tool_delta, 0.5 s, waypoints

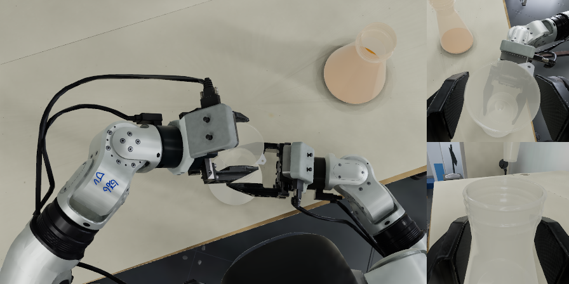R 33 834 156, -100 1 7, 7 0 100, 46. L 40 711 163, 84 53 12, 15 -2 -99, 60. Camera 933, 0 97 23, 100 0 0

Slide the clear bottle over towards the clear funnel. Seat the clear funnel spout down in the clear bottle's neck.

R498503496498499501490 L511504500500503502490
